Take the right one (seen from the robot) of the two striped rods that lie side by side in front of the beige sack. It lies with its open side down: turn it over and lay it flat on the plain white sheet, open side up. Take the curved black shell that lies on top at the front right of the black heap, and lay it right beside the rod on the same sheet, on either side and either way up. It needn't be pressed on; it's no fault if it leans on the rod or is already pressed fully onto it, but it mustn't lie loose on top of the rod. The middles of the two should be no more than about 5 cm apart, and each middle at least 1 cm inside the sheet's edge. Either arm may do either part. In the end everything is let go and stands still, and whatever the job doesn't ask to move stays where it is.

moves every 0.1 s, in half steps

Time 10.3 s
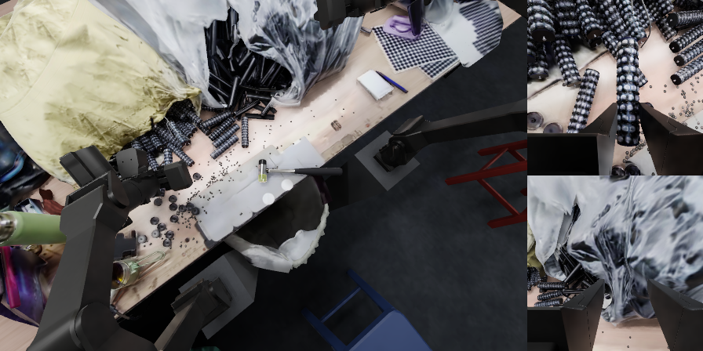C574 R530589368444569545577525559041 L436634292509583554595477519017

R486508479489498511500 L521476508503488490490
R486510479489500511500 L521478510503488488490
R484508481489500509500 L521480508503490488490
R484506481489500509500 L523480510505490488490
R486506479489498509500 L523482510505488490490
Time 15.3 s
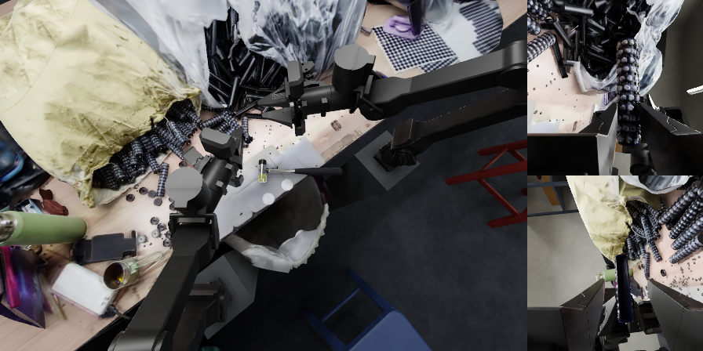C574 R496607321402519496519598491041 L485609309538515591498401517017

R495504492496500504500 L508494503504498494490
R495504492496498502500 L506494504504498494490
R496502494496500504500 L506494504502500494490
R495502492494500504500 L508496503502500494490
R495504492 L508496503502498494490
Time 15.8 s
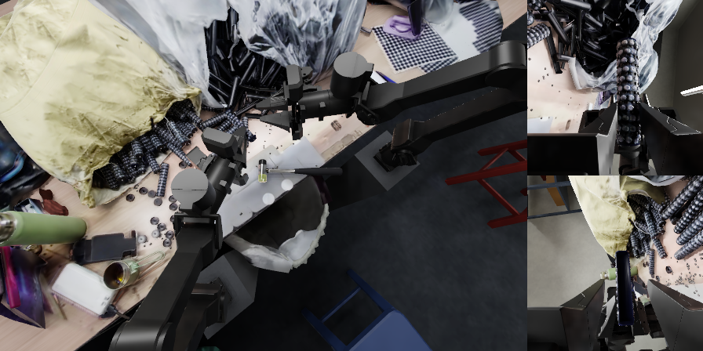C574 R494608319401515495516598487041 L487608310538511592493401515017

R495504492496498502500 L508494503504498494490
R496504494496500504500 L506496504
R495504492496500504500 L506496504502498496490
R493502492494500502500 L506494506504498494490
R494502494 L506494504504498494490
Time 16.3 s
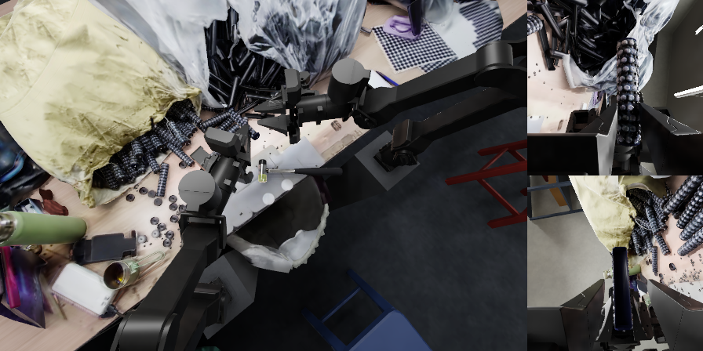C574 R493609318401513495513598483041 L489607311537508593488402513017

R498502496 L504494502
hold
hold
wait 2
R492500501500500502500
R484498499
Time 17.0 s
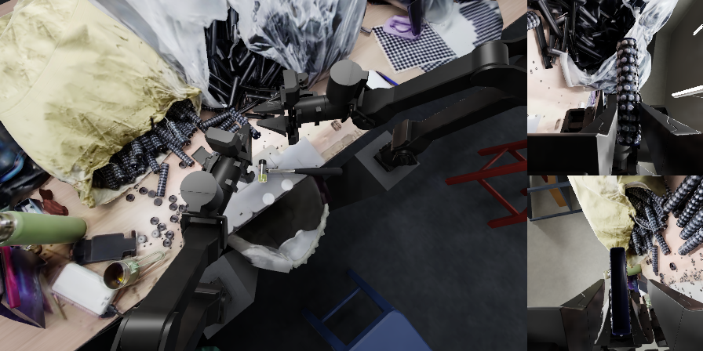C574 R492609318401512495513598483041 L489607311537507593487402513017

R482498499502500504500
R484496499
R484498499
R486498499
R488500499502500502500
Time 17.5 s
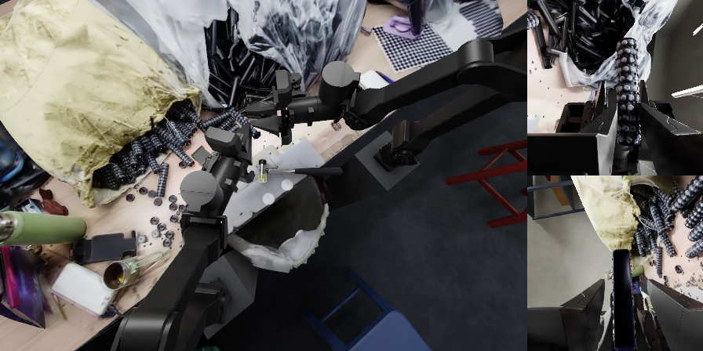C574 R488608317401511495511598484041 L489607311537507593487402513017

R492500499
R492498501
R490498499
R490502499
R490502499
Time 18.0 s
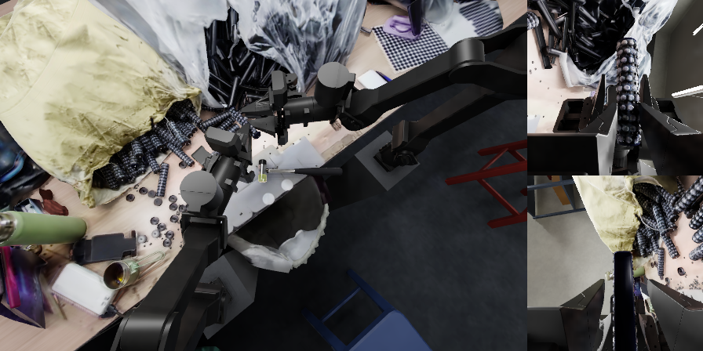C574 R486608317401510495511598485041 L489607311537507593487402513017

R492500499
R492500501
R490498501
R490500499
R492500499
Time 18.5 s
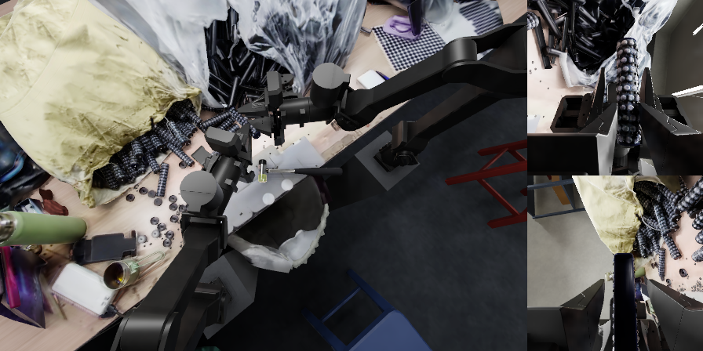C574 R484609317401510495511598485041 L489607311537507593487402513017

R492500501
R492500499
R496500500500500500460
R498500500500500500460
R500500500500500500474
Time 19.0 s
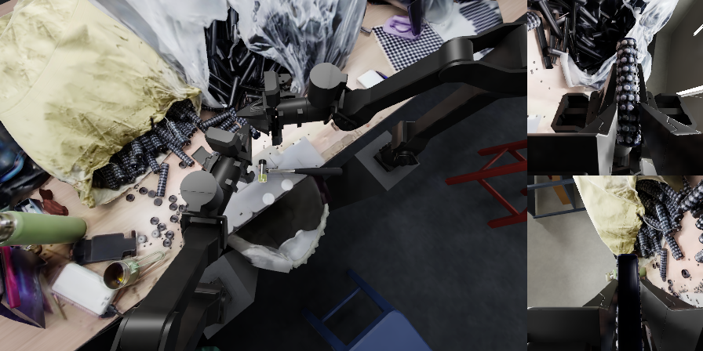C574 R482608317401510495510598485016 L489607311537508593487402513017

R500504500500500498484
R500502500500500500485
R500500500500500500485
hold
hold
hold
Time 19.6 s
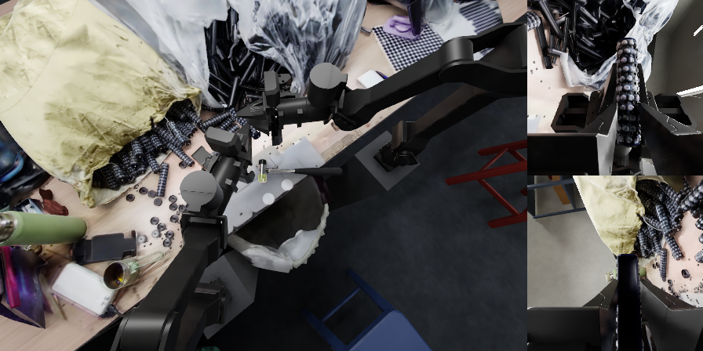C574 R482608317401510495510598485016 L489607311537508593487402513017

hold
L500500500500500500526
L500500500500500500526
L500502500500500500524
hold
hold
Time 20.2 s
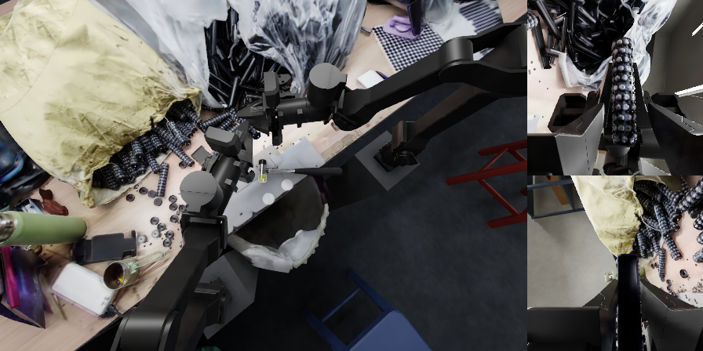C574 R482609317401510495511598485016 L489607311537507593487402512041

hold
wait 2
L495498488
L492498479
L490502473
L490498477
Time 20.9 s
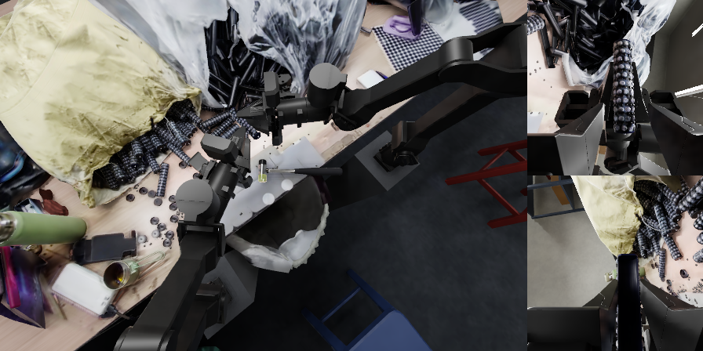C574 R482609317401510495511598485016 L488607307536507593487402513041

L490498475
L488498475498502502500
L488498473
L488498473
R499504492508496499490 L484496477498498506500
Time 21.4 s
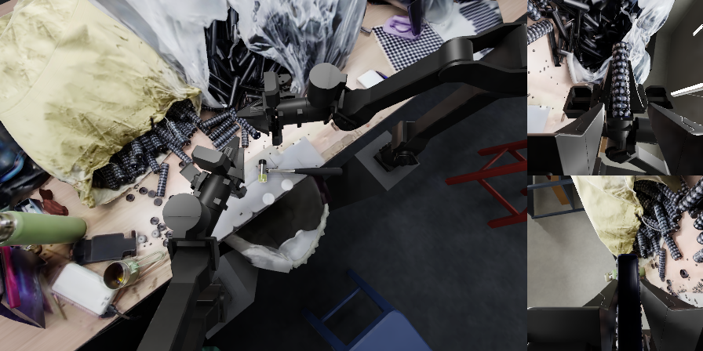C574 R482609317401510495511598486016 L484606301537508593488402513041

R497508484516490497490 L480494481497496510500
R495510482518490495490 L478492482495496512500
R496508480518490495490 L479492484495496510500
R496510480518490497490 L479490486493496513500
R494508480520488496490 L475488490493494517500
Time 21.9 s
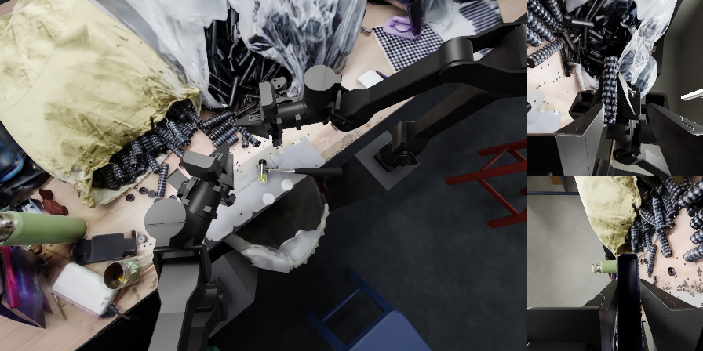C574 R482611312402515488515599502016 L479604297532516593498402518041

R494510480520488494490 L473486492493494519500
R497508484516490497490 L479490494495496514500
R497506484516490497490 L479488494493496515500
R496508480520488496490 L477488494491496517500
R494512478522488494490 L473486494491494519500
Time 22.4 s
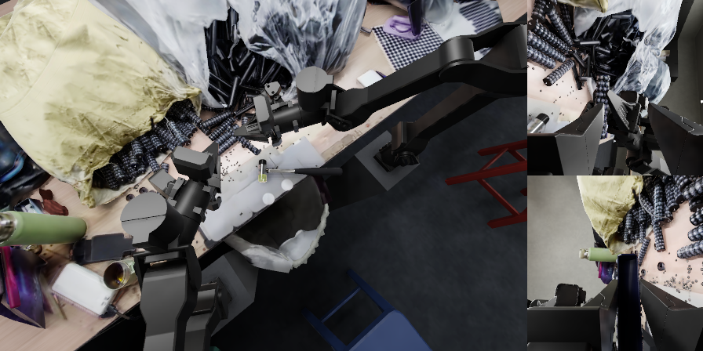C574 R481614308405522480518596519016 L473601295525526593511404524041

R497508484516492497490 L479492494495496514500
R495506484516492497490 L481492493493498513500
R497510482518488497490 L477488494491498517500
R496512480520488494490 L475484492491498519500
R497508484516490497490 L479490494493498515500
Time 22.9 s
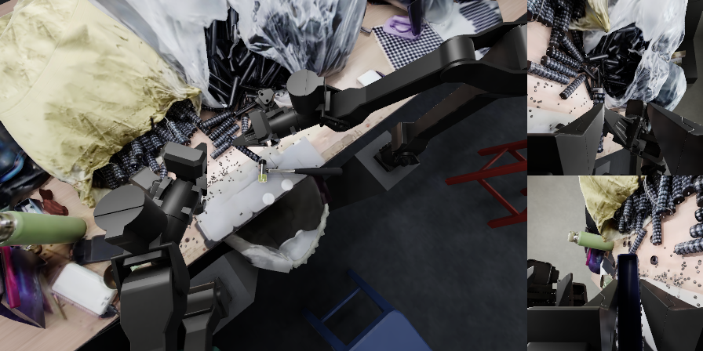C574 R480616303408529474519592535016 L467598293518535592523408531041

R497506482516490497490 L479492494493498515500
R495508482518490497490 L475488492493498515500
R494510480520488494490 L473486492491498517500
R497510484516490495490 L477488494493500515500
R497508484516492497490 L479490494491500515500
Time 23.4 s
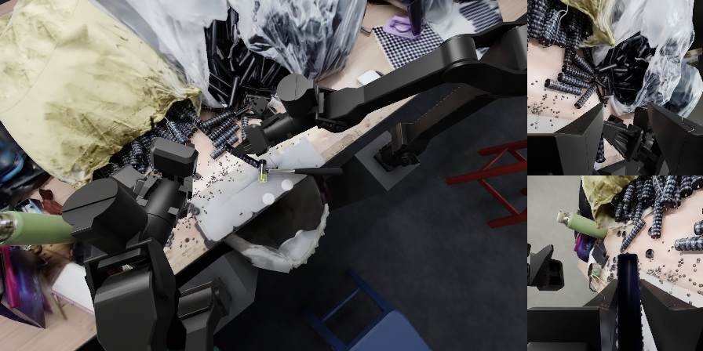C574 R479619299412536470518585549016 L461596292513543589534413537041

R497510482518490497490 L475490494491500517500
R496510480520488496490 L473488494491500517500
R495508486518490497490 L475490494493500515500
R497508484516492497490 L477488492493500515500
R497510482518490497490 L475488492491500515500
